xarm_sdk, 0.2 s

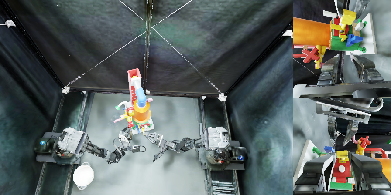R 83 -19 122, 33 94 -6, 3 6 100, 21. L 131 78 104, 91 -36 -20, -26 -15 -95, 32. Camera -207 7 1226, 44 -2 -90, 4 -100 4
right.set_servo_cartesian([83.2, -18.7, 121.7, 93.6, -0.3, 160.5])
right.set_gripper_position(289)
left.set_servo_cartesian([131.2, 78.1, 104.2, -101.6, -13.2, -109.2])
left.set_gripper_position(442)

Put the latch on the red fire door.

right.set_servo_cartesian([85.6, -17.6, 125.4, 92.7, -1.0, 160.2])
right.set_gripper_position(198)
left.set_servo_cartesian([131.2, 78.1, 104.3, -101.6, -13.2, -109.2])
